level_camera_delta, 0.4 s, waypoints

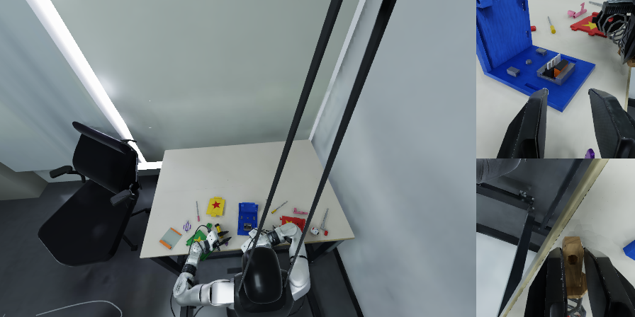R 96 1059 308, 17 98 9, -52 1 85, 12. L -70 1011 335, 87 18 47, 47 0 -88, 28. Camera 1094, -1 76 65, 100 2 0

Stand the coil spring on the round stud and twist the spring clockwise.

R497468501500500502488 L500500500500500500499
